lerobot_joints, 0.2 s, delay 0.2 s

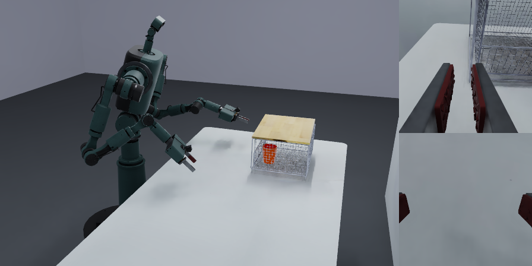R joints 87 -82 66 140 -19 -79 -158, 418 -417 96, 69 -1 -73, -1 -100 0, 86. L joints -96 -124 130 -100 53 39 -20, 691 82 139, 92 -25 -31, -26 -97 3, 12. Base. Camera 499 -2085 855, -3 94 -34, 100 3 0
{"right_j1.pos": 86.9, "right_j2.pos": -82.0, "right_j3.pos": 66.1, "right_j4.pos": 140.4, "right_j5.pos": -18.7, "right_j6.pos": -78.8, "right_j7.pos": -157.9, "right_grip.pos": 100, "left_j1.pos": -95.8, "left_j2.pos": -123.5, "left_j3.pos": 130.0, "left_j4.pos": -99.8, "left_j5.pos": 53.1, "left_j6.pos": 39.1, "left_j7.pos": -19.6, "left_grip.pos": 14, "forward.pos": 0.0, "left.pos": 0.0, "turn_left.pos": 0.0}

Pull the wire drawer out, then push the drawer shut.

{"right_j1.pos": 86.9, "right_j2.pos": -82.0, "right_j3.pos": 66.1, "right_j4.pos": 140.4, "right_j5.pos": -18.7, "right_j6.pos": -78.8, "right_j7.pos": -157.9, "right_grip.pos": 100, "left_j1.pos": -100.9, "left_j2.pos": -127.2, "left_j3.pos": 127.7, "left_j4.pos": -90.3, "left_j5.pos": 56.5, "left_j6.pos": 35.7, "left_j7.pos": -21.5, "left_grip.pos": 12, "forward.pos": -0.1, "left.pos": 0.0, "turn_left.pos": 0.0}
